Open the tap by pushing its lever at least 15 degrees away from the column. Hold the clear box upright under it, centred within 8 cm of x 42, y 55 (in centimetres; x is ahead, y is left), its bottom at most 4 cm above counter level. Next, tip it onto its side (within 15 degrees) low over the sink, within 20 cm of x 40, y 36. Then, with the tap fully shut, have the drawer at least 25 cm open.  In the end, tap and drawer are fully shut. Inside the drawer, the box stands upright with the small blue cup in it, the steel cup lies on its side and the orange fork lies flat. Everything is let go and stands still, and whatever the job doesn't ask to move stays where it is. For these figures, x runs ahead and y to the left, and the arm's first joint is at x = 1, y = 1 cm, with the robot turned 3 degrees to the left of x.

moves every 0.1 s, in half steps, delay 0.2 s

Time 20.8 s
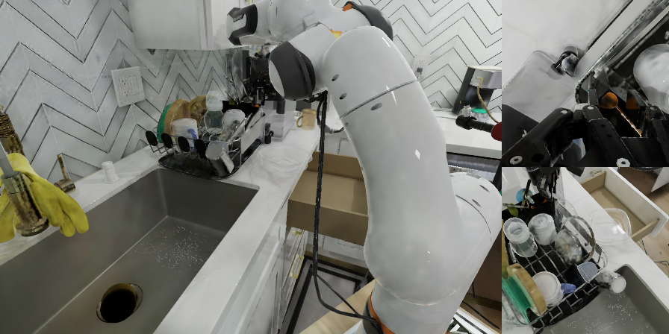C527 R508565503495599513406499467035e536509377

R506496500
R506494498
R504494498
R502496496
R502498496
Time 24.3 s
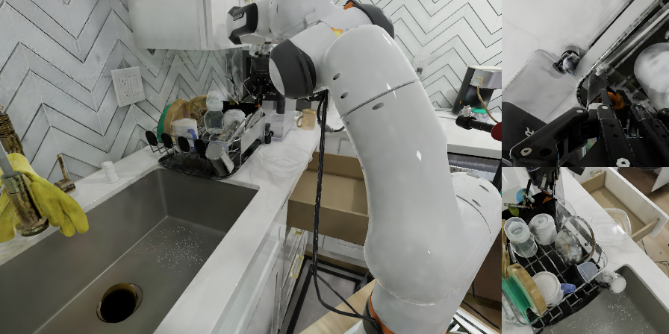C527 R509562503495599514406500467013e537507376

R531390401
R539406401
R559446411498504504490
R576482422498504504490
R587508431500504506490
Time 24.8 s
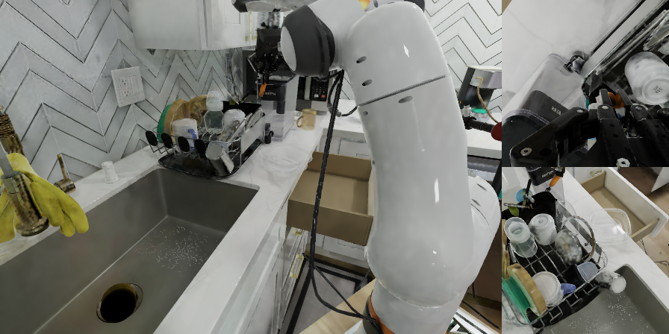C527 R515540493497599516406502466013e541497367

R590524441503502508490
R588532445505498508490
R586536445505496508490
R559530453503496508490
R555536458505494508490
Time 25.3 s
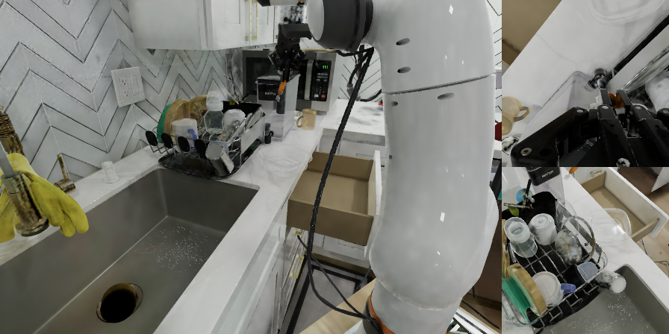C527 R532539486497599516405503469013e549489357

R558542466504492506490
R568550471506490506490
R572560476506490504490
R573568482506488504490
R571572487506486504490
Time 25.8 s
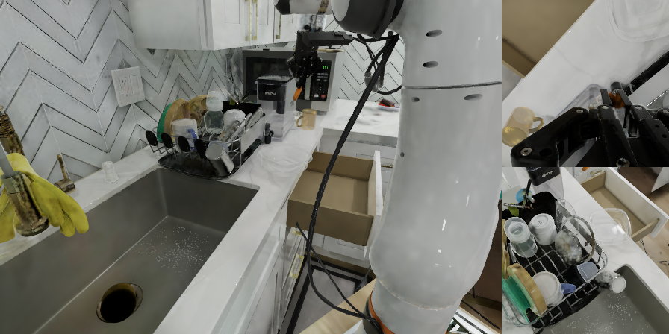C527 R546545483496598517406502466013e555485351

R547556486504490504490
R542558493504488506490
R538562497506488506490
R544572505506486506490
R538564503506490506490
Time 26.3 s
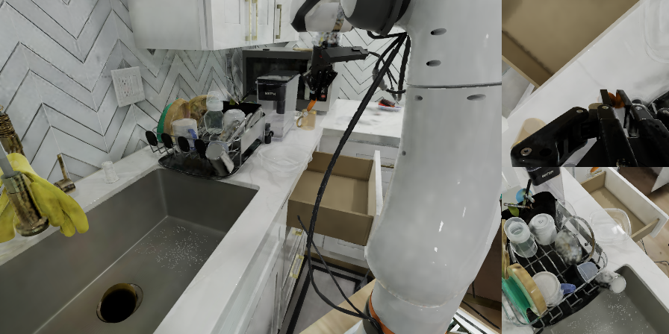C527 R559555483497598518408505460013e558484350

R541570509504490506490
R543572511506490506490
R549578516506488506490
R541566511506490504490
R545568513506490504490
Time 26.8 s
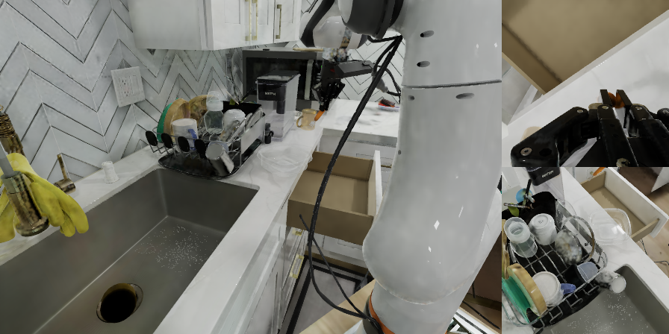C527 R568565485496598519412505454013e558485353

R545568515506490504490
R549574516508488503490
R541562513506492504490
R541566513508490501490
R541568515508490501490
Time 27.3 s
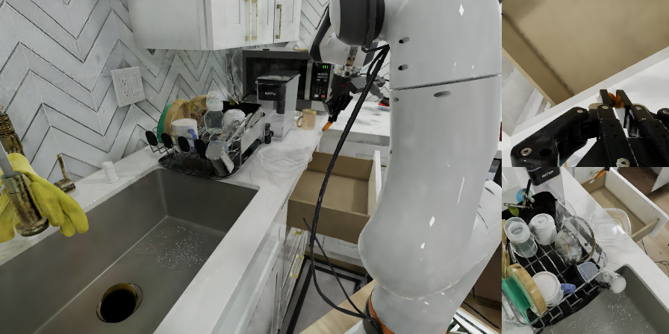C527 R579577488495598520415507447013e557488359

R546574519508488503490
R537560513508492503490
R538564519510490503490
R532568526512488501490
R533574532512486501490
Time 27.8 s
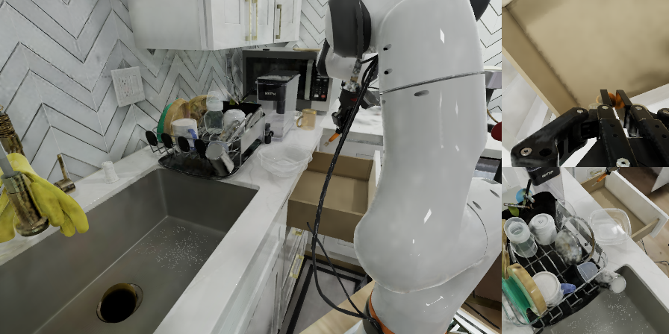C527 R588589490494598521419508442013e558493366

R529582538514484501490
R523586544516482501490
R518586547518482503490
R508584552520480502490
R500582554520480502490
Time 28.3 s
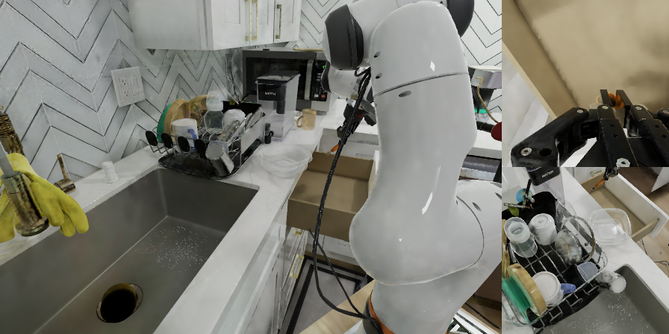C527 R594603495491596525426511434013e560499374

R494580557522480500490
R494558547518486501490
R492558547520486500490
R490558549522484502490
R486566555524480502490
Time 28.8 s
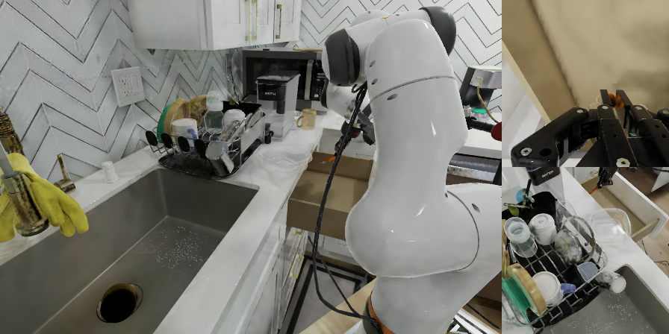C527 R593619503486594532436516425013e563508383

R493550543518486501490
R493554545522484500490
R488556551526482502490
R484554551528482502490
R482562556530478504490
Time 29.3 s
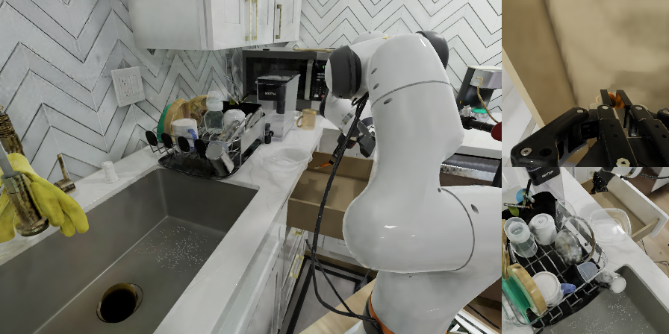C527 R590631511479589540445523420013e568516389

R480564558532476504490
R482552552530480502490
R488550549528486500490
R491544545524490498490
R491540539522492496490
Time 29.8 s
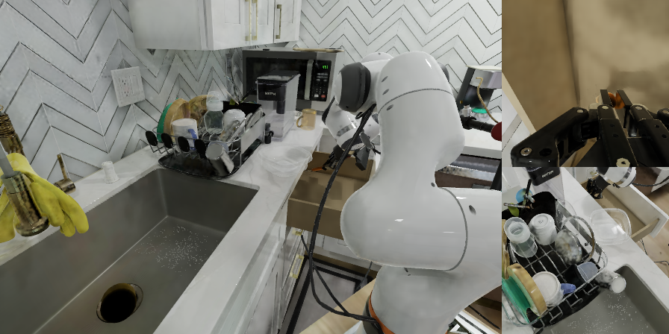C527 R586642519468581550457534417013e575527394

R492534531518494497490
R496534524514498495490
R499530518512500493490
R501528514510502493490
R501528510507502491490
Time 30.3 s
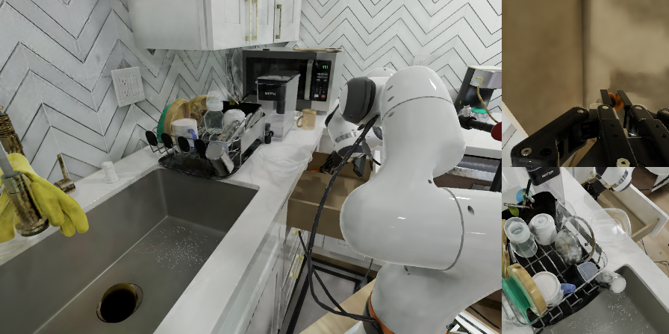C527 R585648525464575556462543418013e580536397

R501526508505504492490
R500528506505504492490
R498526504506504494490
R498522500504504494490
R498516496502504496490
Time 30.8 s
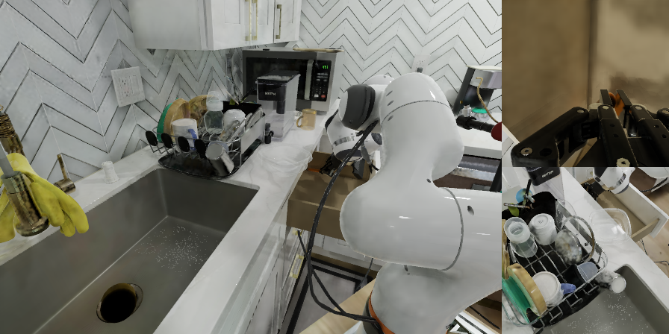C527 R586651528466573559464548420012e580540398

R496512494502504496514
R496512494502504496513
R496510494500504496513
R493508492500502496506
R496504494
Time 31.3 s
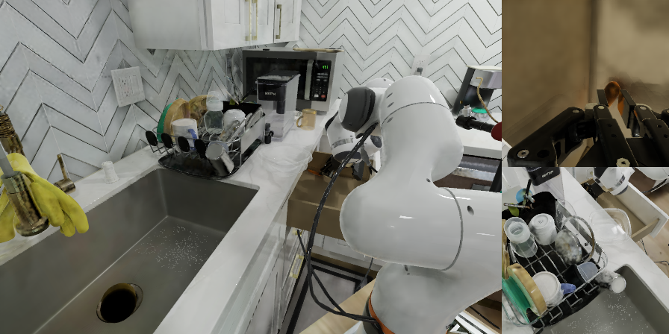C527 R586653528467573560463549421022e581542398

R496500494
R496498494
R496498494
R498498494
R500496494
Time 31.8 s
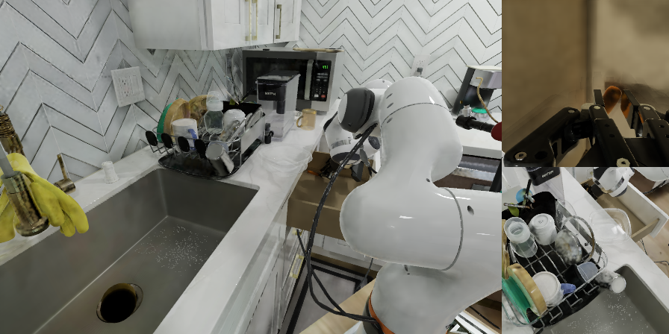C527 R586654528469573561463550422025e580542398

R502496496
R502494496
R502494496
R502494496
R500496498
hold
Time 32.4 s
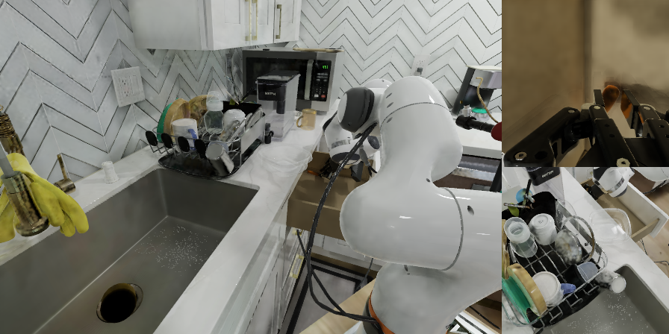C527 R586654528469573561463550421025e580542398

hold
hold
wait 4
R500462472488502503500
R500422442478502506500
R497384414469502508500
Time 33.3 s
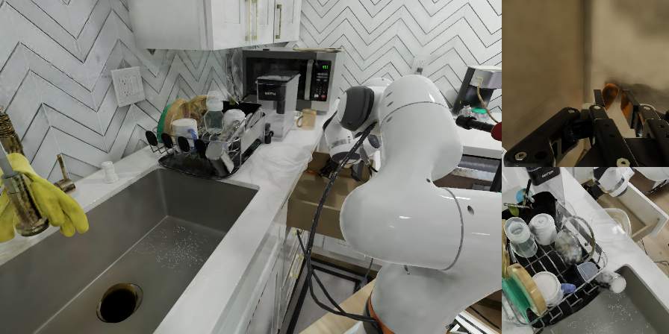C527 R586653527469573560463550421025e579539398

R496360394465502509500
R493392408470500506500
R486400399470500506500
R479406389466500505500
R469400380464500505500
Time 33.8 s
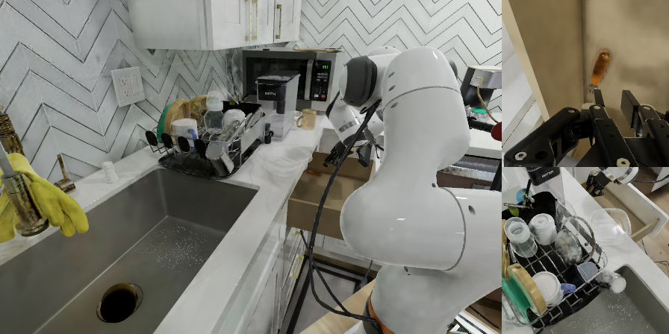C527 R587634518467579551460537416025e576521391

R458388377464500503500
R446380376468500502500
R438380374470500502500
R432384373472500502500
R432388373472500500500
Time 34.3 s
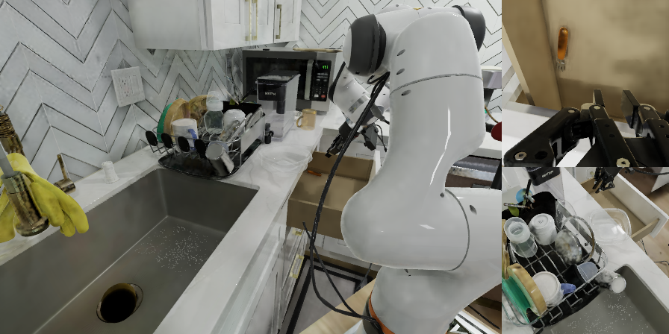C527 R582614500465586536458520411025e571503378

R428394375474498498500
R425400379476498498500
R428418395482498497524
R435434407486498495524
R442446418488498495522
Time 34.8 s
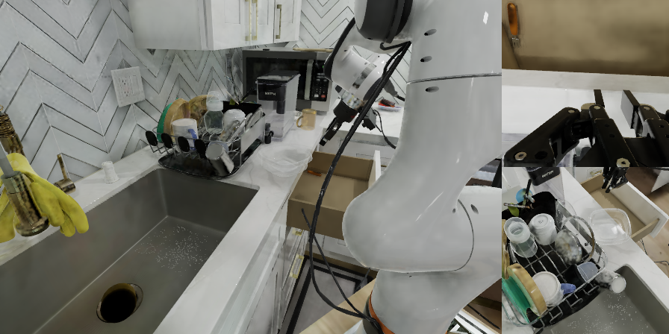C527 R568594481462590523458506409026e567488359

R461464441492498495513
R458468447494498494500
R452470448494498494500
R441466442493496492500
R450470454495496492500
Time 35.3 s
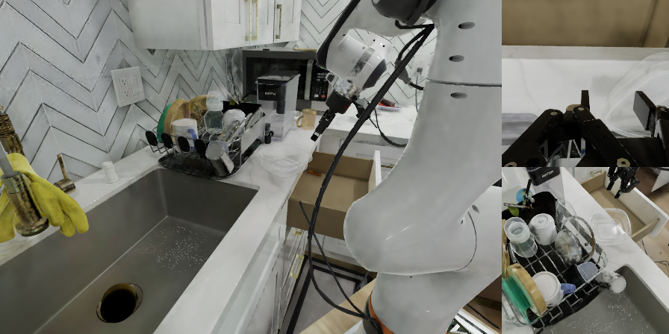C527 R557584468461590518459501409049e566482345

R446470452497496492500
R444470450497496492500
R438470447497496492500
R449474458499498492500
R446474456499498492500
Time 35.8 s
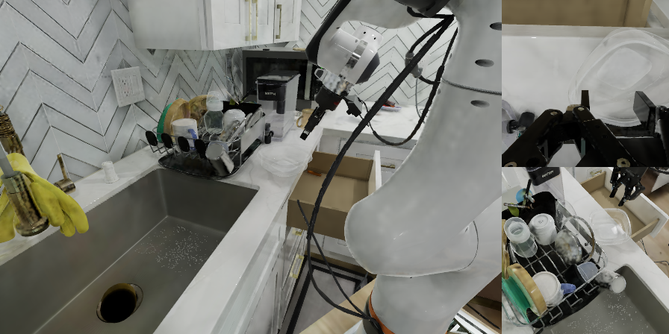C527 R545580459461591515461499408049e566479336

R444472456501498492500
R438472453501498492500
R449474464501498492500
R447474462503498490500
R445474462503498490500
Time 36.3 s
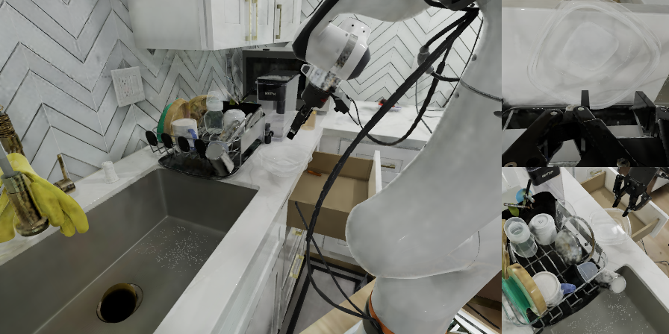C527 R532576450460591513463497407049e565478328

R437472459503498490500
R449474468503498492500
R447474468503498492500
R445472466503500492500
R437472461503498490500
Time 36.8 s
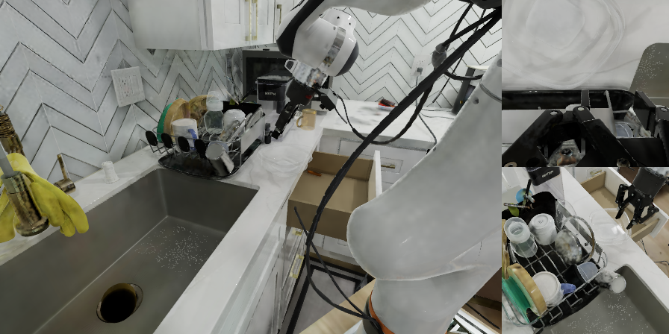C527 R520572441461591511465496406049e566478320

R447474468505498490500
R445474468505498492500
R441474468505500492500
R433474467506500494500
R446478476506500494500
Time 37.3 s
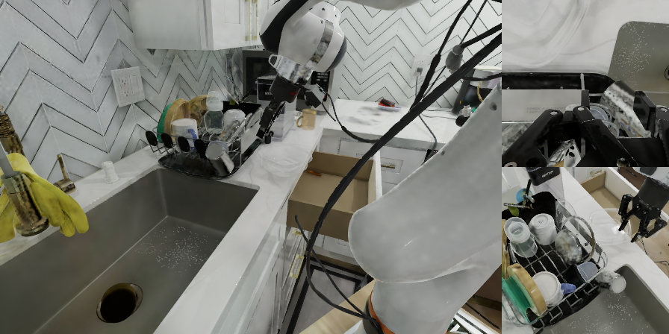C527 R508568432461592510467497406049e566478314

R440480477506500494500
R436480479506500494500
R424480476506500496500
R439482487508500495500
R433482489508500497500
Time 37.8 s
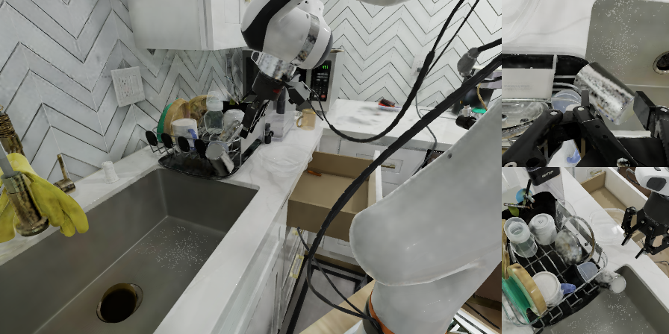C527 R496565424461592509468496405049e566478310

R427482490508500497500
R413482487508500499500
R425482494508500499500
R419482496506500502500
R414484501506500504500
